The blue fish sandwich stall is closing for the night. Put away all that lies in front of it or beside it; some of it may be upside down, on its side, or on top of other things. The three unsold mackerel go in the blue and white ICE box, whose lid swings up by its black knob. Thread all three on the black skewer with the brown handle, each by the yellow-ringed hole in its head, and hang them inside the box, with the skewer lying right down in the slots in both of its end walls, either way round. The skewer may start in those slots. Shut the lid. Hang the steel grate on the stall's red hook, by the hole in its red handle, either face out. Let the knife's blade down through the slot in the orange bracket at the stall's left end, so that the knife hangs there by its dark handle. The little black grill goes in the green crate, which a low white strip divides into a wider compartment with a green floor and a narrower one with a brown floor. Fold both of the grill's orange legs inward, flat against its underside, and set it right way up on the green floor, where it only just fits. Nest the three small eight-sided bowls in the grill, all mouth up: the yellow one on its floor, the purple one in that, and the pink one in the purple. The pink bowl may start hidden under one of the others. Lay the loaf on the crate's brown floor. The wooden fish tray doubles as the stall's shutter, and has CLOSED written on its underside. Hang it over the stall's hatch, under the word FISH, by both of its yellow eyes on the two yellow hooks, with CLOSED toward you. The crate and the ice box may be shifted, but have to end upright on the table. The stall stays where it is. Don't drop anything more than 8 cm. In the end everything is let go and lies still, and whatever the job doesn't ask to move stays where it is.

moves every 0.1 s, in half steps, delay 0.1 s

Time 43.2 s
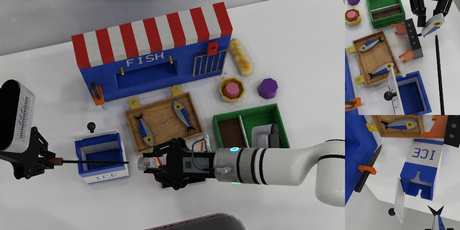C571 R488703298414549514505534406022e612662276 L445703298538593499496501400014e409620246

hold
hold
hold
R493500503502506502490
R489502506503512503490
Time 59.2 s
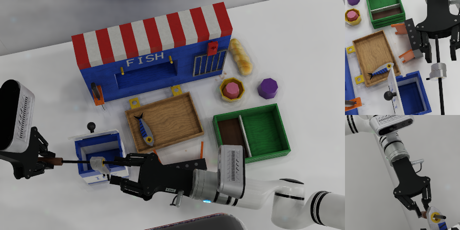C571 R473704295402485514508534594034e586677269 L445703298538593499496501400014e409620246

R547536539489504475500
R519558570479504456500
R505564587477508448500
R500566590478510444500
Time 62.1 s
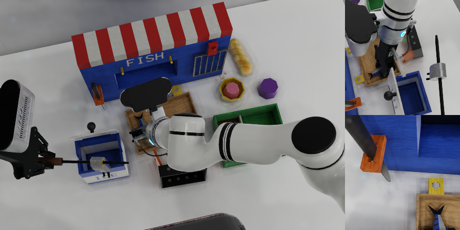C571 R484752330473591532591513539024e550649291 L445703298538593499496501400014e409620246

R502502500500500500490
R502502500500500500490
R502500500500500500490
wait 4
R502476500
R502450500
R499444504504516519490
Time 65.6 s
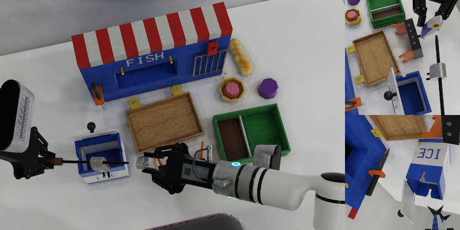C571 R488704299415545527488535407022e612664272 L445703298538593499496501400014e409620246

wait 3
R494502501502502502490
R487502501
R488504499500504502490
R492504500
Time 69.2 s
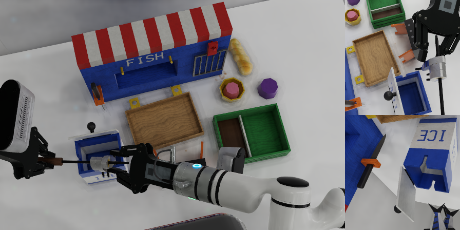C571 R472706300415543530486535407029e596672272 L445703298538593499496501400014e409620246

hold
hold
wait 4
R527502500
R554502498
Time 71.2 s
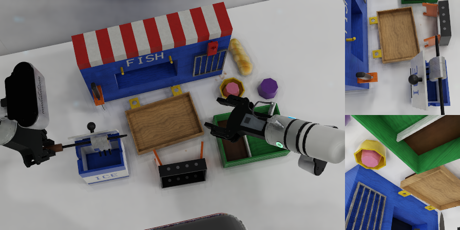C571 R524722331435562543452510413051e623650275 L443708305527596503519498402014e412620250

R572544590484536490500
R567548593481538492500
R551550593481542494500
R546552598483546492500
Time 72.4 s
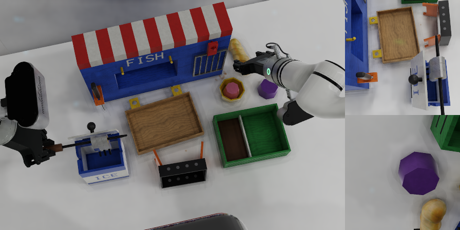C571 R545746372476581554408499461051e597654292 L443708305527596503519498402014e412620250

hold
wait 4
L502524498
L502550498
L503570497
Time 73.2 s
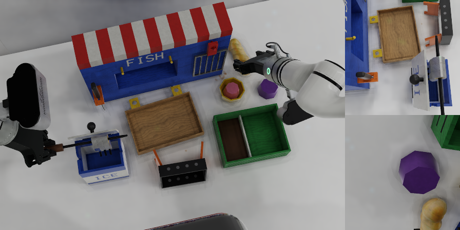C571 R544745372476581554408499462051e597654292 L443711306527596504519498402014e412622250

L502576498
L504572499
L504566499
L504538499
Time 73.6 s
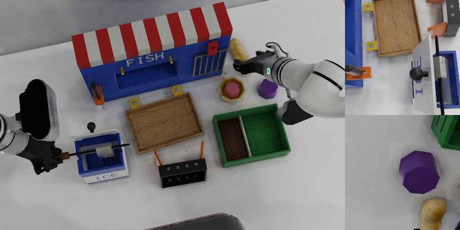C571 R544745372476581554408499462051e597654292 L443725306527596503519498402014e413629251

L503512497
hold
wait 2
L500506500
L500512502
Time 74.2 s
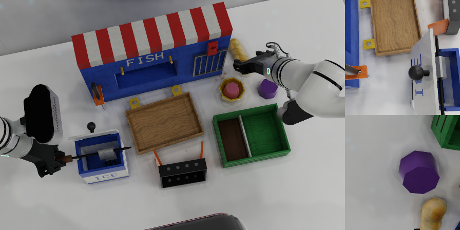C571 R544745372476581554408499462051e597654292 L444729305527596503519498402014e414632252

L500512500
L500512498
L500514498
L500512500
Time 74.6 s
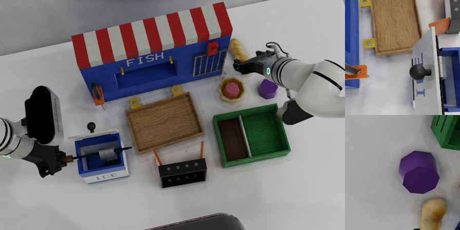C571 R544745372476581554408499462051e597654292 L444731305527596504519498402014e414633252

L500512500
L500514500
L500512498
L500514498
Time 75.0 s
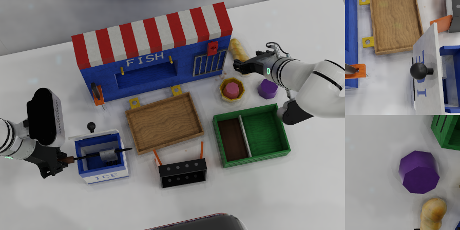C571 R544745372476581554408499462051e597654292 L444733305527596503519498402014e415635252

L498516500
L498512498
L500506498
L500500500
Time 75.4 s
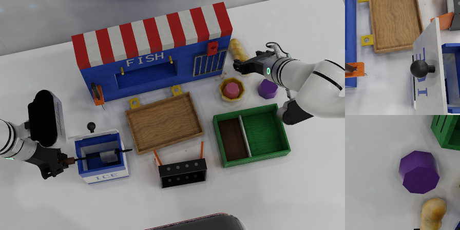C571 R544745372476581554408499462051e597654292 L444735305527596503519498402014e415636252

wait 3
L500500500500500500519
L500500500500500500519
L500500500500500500515
hold
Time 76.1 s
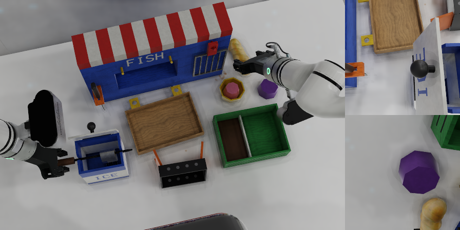C571 R544745372476581554408499462051e597654292 L444735305527596503519498402029e415636252

hold
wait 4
L498476500
L494450501
L492434529502500500469
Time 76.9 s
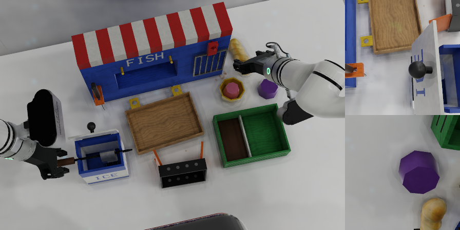C571 R544745372476581554408499462051e597654292 L444733305527596503519497402031e415635252

L492432554500500500469
L505432581500500498481
L516434594
L543450567
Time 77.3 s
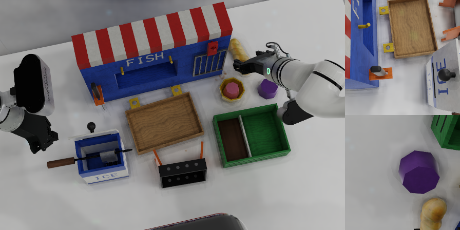C571 R544745372476581554408499462051e597654292 L442718317527596503520497402000e419629260

L566466535499502496500
L552494495
L537512473
L512514474
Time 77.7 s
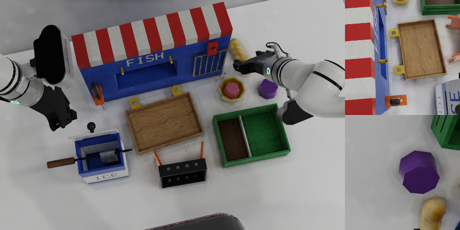C571 R544745372476581554408499462051e597654292 L453713322530595503519497402000e426627267

L494506490
L494500501
hold
hold
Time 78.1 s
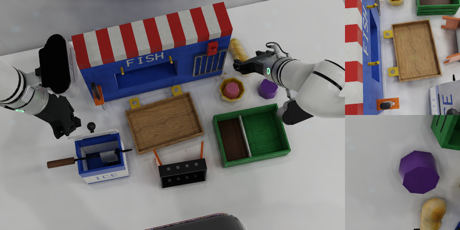C571 R544745372476581554408499462051e597654292 L454715320530595502519496402000e424627265

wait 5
L504502480
L509502461
L509510451
L507516452
L508526453
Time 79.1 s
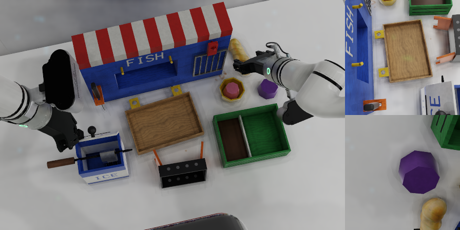C571 R544745372476581554408499462051e597654292 L456716313530595503519497402000e418627259

L508534457
L506540464
L505544468
L505544479
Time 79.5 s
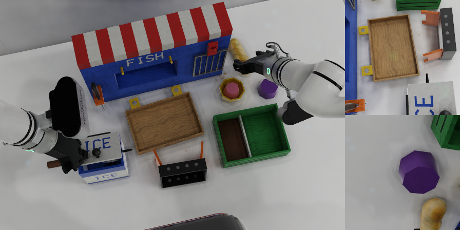C571 R544745372476581554408499462051e597654292 L457723305529596503519497402000e415629254

L508542483
L506524493
L505508495
L505504497
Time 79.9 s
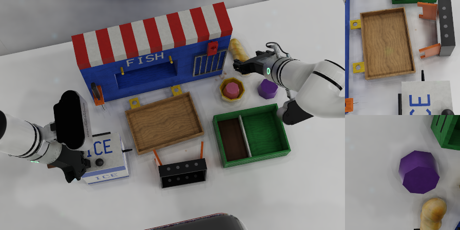C571 R544745372476581554408499462051e596654292 L457729303529596503519497402000e414633252

L505504497
L505504497
L505504497
L505504497
L505504497
R496520507 L505504497
R493540513500502498500 L505504497
R490540508 L505504497
R487530505 L505504497
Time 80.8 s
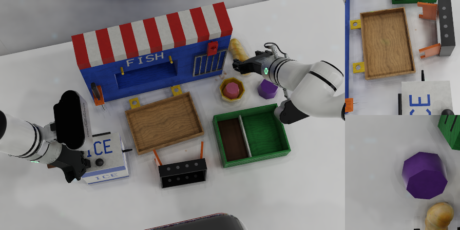C571 R544750374478581555407500462051e592655292 L457729303529596503519497402000e414633252

R494524507 L505504497
R495524505 L505504497
R496514501500500500474 L505504497
R496504499500502500474 L505504497
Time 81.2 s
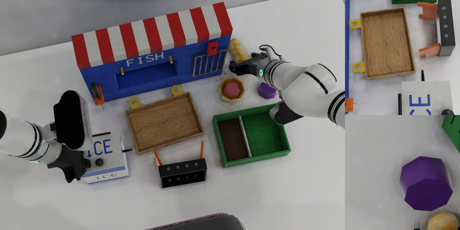C571 R543755375478581555407500462046e586657292 L457729303529596503519497402000e414633252

R498500500500500500484 L505504497
R497502497500498500491 L505504497
R498502498500500500491 L505504497
R500502498500500500491 L505504497
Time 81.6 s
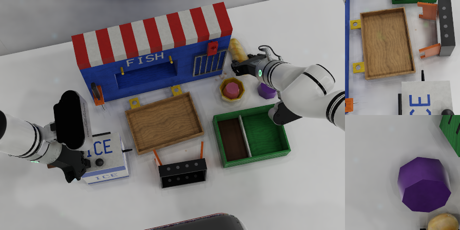C571 R543755375478581555407500463035e585658292 L457729303529596503519497402000e414633252

L505504497
L505504497
L505504497
L505504497
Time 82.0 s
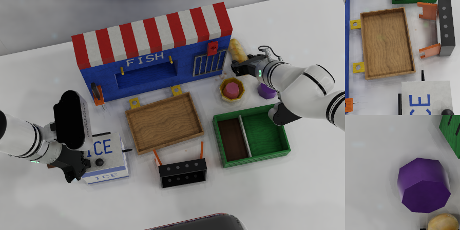C571 R543755375478581555407500463035e586657292 L457729303529596503519497402000e414632252

L505504497
L505504497
L505504497
L505504497
R500474500 L505478497
R500450498 L507450497
R505438477500500498490 L540442505499500494540
R510444447498502500490 L572450506498500489540
R508452420496502499490 L604470503496502483534
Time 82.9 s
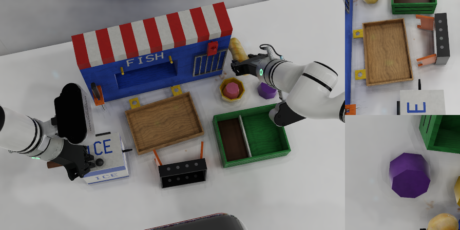C571 R542746370477581554407498464035e594654292 L462721302531595502520495402019e414629253

R511456406496506499490 L622488505494504480515
R502462398494506499490 L628514506494502480500
R500466398494506501490 L626530505496502481500
R494472396493508503490e521530462 L610544502495502485500
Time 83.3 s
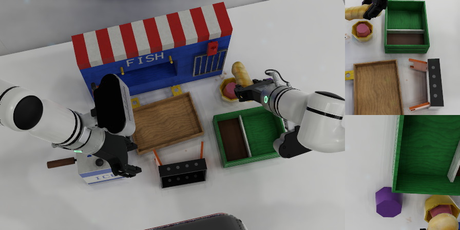C571 R542739352479584551406497467035e605654288 L482719304542591499519490402043e419632259

R493480394492508500490e507538461 L600548502495502487500
R481498402489510502490 L576542500496502489500
R474508414489510502490 L558534498498502491500
R475516437491508502490 L531518501
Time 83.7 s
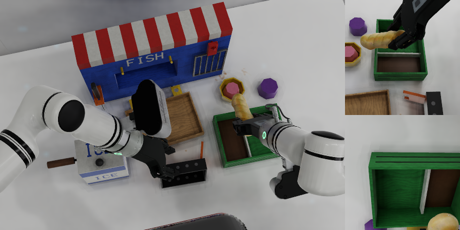C571 R540736328482587546403494475035e607661280 L502729304551586496517485403043e429643265

R477520458493506503490 L513506497
R490512481
R497504495
R501500504
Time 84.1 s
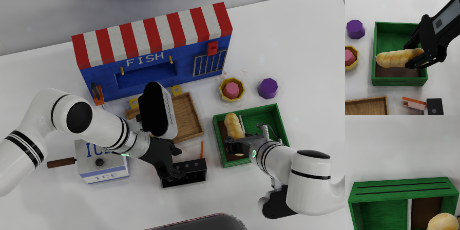C571 R536738320483588543403492478035e603666278 L505730304552585496517485403043e431645266

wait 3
R502506502
R502510502498500502490
R502514498
R506512501
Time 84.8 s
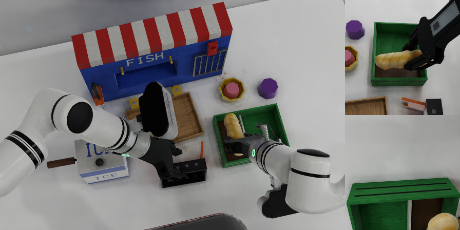C571 R536740321482589543403491478035e603666278 L505730304552585496517485403043e431645266

R506514501
R504514501
R502516498
R500514498
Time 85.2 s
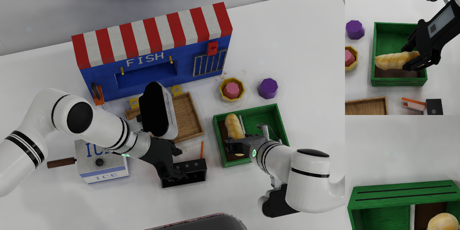C571 R536742321482589543403491479035e603666277 L505730304552585496517485403043e431645266

R500514500
R500514502
R502514502
R502512500
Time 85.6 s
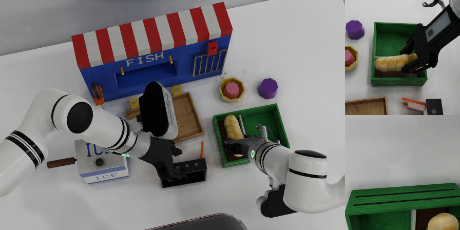C571 R536745322482589543403491479035e603667276 L505730304552585496517485403043e431645266

R500512500
R500514500
R500516500
R502516498
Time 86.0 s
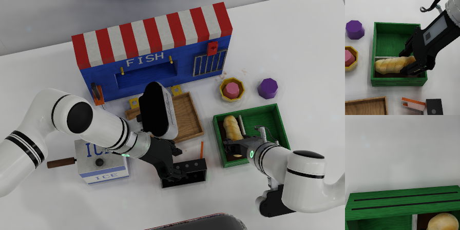C571 R536747322482589543403491479035e603668276 L505730304552585496517485403043e431645266

R500516498
R500516498
R500508498
hold
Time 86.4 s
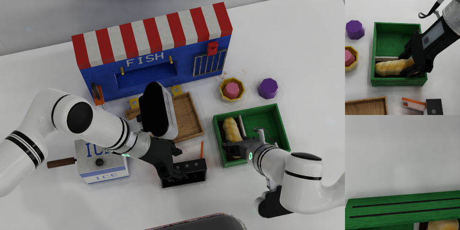C571 R536750322482589543403491479035e602668275 L505730304552585496517485403043e431645265

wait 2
L492520498
L484540497
L483542492
L491532494
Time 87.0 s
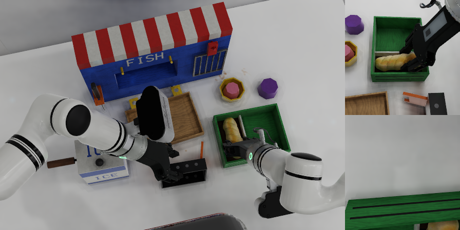C571 R536750322482589542403491479035e602668275 L503735304552585496516485402043e431647265

L497526495
L499524496
L500514498498498500471
L500506500498498500471
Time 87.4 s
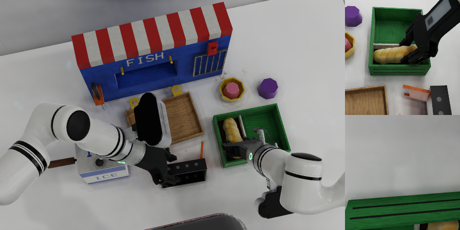C571 R536750322482589542403491479035e602668275 L502740303552585496517485403038e432650264

L500500500498500500481
L500500500500500500489
L500500498500500500489
L500500498500500498489
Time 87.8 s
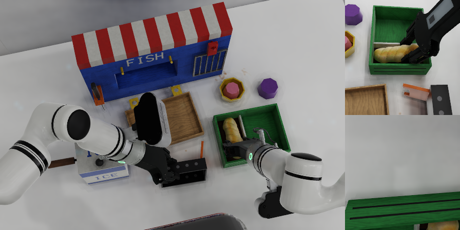C571 R536750322482589542403491479035e602668275 L502741303552585495517484403026e432651264

hold
hold
hold
hold
R500500500500500500514 L500480500
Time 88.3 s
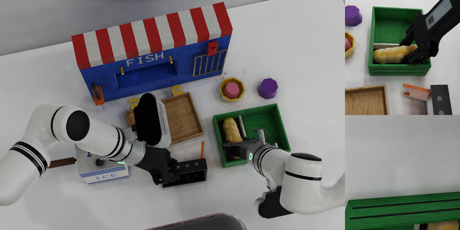C571 R536750322482589542403491479035e602668275 L502741303553585496517485403026e432650263

R500500500500500500508 L498460500
L499454504
L499458506
R503478497 L501474504
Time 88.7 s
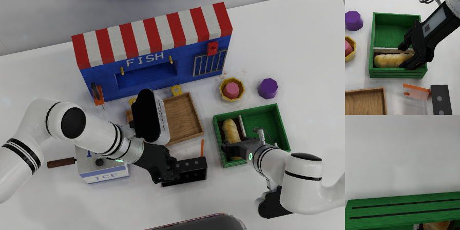C571 R536750322482589542403491479043e602668275 L502734302552585495517484403026e430648263

R506456491 L501488504
R513434499499502504480 L502496502
R521426507496504507480 L504496501
R534414522493504511488 L511482513496478489490
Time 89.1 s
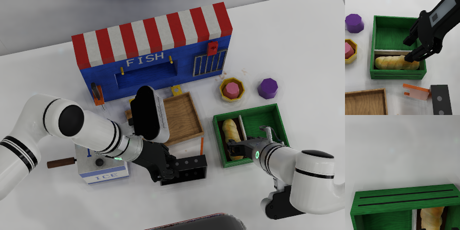C571 R538741320481589541403489480030e606665276 L502732303552585495517484403026e428646263

R539406529491506512500 L517470526492458480490
R530398533491508514500e546444516 L515462534488442471490
R514396530488506518500e533448518 L520454537484432462490
R483402523485508519500 L520452539481434457490
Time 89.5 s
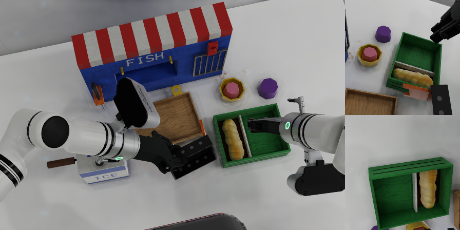C571 R544721325473590535404477485023e615654280 L506725308565575509545471415026e424649256

R461408520484510517500 L518454539478438452490
R429422513484508517500 L520452539475440447490
R412436509486508517500 L525452536473444445490
R406454500489504514500 L525454534473452445490
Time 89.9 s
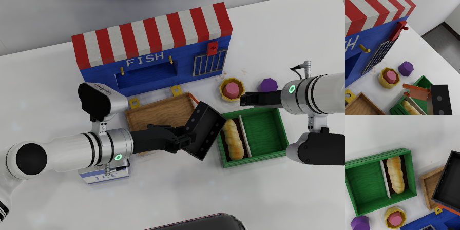C571 R535704329464589528407464496023e612646289 L509715317579553532561440448026e421657244

R411468497489502512500 L524458530473460445490
R429478497492502508500 L519468525479470456490
R443484498494502507500e451506518 L516476520483476466490
R470492497e472508508 L510486510492488482490
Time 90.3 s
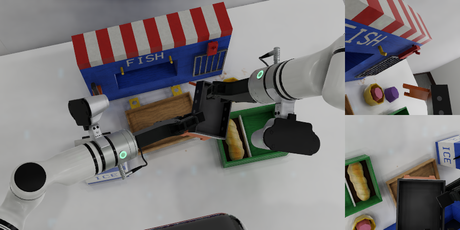C571 R520698329459588523409458500023e601644296 L513708323583533545548416473026e425666236

R486496497 L503496503497496493490
hold
R496498499
hold
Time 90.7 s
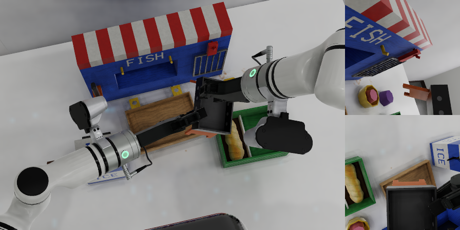C571 R517697329458588522410456501023e598645296 L514706324583528549542412479026e427668235

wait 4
R491516504
R482534508498500500500
R482534506
R487524505
R491520504
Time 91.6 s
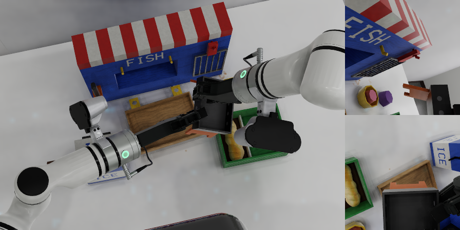C571 R514702330458588521410456502023e596648296 L514706324583528549542412479026e427669235

R491520502
R496512501500500500477
R500506500498500500477
R502502500500500498489
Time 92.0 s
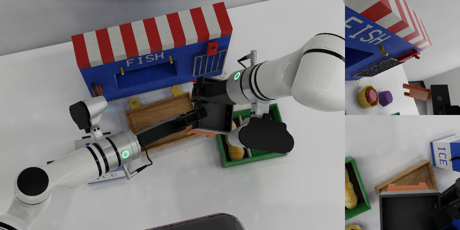C571 R512705331458588521410456502007e594649296 L514706324583528549542412479026e427669235

hold
hold
hold
hold
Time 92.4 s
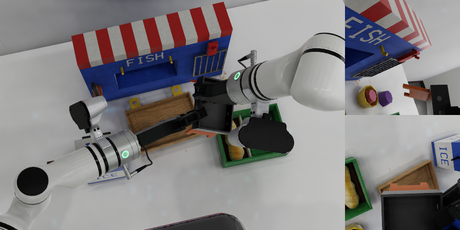C571 R512705331458588521410457502003e594649296 L514706324583528549542412479026e427669234

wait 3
L500500500500500500518
L500500500500500500518
L500500500500500500514
hold
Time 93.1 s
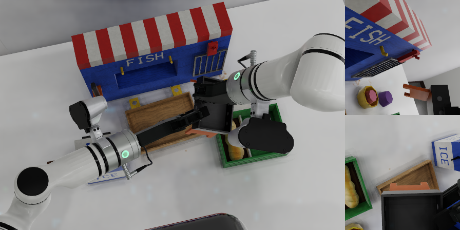C571 R512705331458588521410457502003e594649296 L514706324583528549542412479041e427669234

hold
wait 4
L478494487
L457486474
R503518484501486515498 L459490481500500502460
